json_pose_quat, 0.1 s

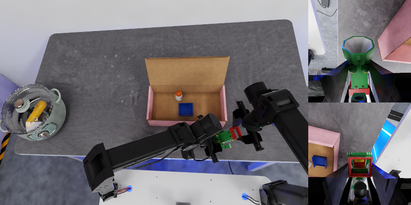R 207 -184 159, -9 29 -95, -97 -24 2, 43. L 191 -120 123, 14 -54 -83, 97 25 0, 38. Camera -13 2 944, 40 14 -91, 4 -99 -13
{"right": {"position": [0.207, -0.184, 0.159], "rotation": [0.087, -0.777, 0.611, 0.126], "gripper": 0.043}, "left": {"position": [0.191, -0.120, 0.123], "rotation": [0.233, 0.585, 0.756, -0.178], "gripper": 0.038}}

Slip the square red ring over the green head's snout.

{"right": {"position": [0.210, -0.194, 0.148], "rotation": [0.111, -0.776, 0.600, 0.157], "gripper": 0.000}, "left": {"gripper": 0.000}}
